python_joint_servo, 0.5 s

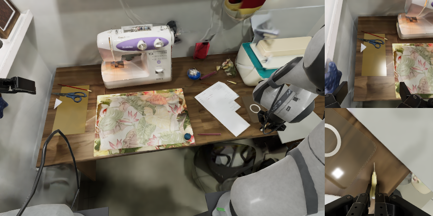R joints -9 14 -25 -151 20 162 -3, 330 -562 16, 0 0 -100, -77 -64 0, 9. L joints 4 -63 6 -161 0 126 8, 352 354 392, 48 -2 -88, -2 -100 1, 88. Camera -18 6 817, 54 -9 -84, -13 -99 3
right.servo_j([-0.151, 0.242, -0.441, -2.640, 0.353, 2.831, -0.051])
right.gripper.move(0.009)
left.servo_j([0.075, -1.098, 0.104, -2.802, 0.008, 2.194, 0.141])
left.gripper.move(0.088)

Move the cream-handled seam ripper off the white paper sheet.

right.servo_j([-0.153, 0.239, -0.438, -2.643, 0.360, 2.838, -0.055])
right.gripper.move(0.024)
